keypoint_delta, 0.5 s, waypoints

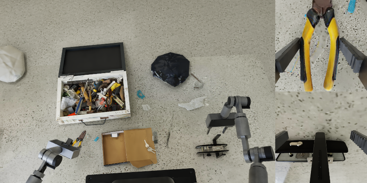R 461 1350 417, 0 97 -23, 100 1 6, 91. L -391 1362 341, 22 91 36, 92 -7 -39, 56. Camera 1428, -1 89 46, 100 1 0

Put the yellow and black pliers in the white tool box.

R500500500495500500504500501 L545426565444502537514498485
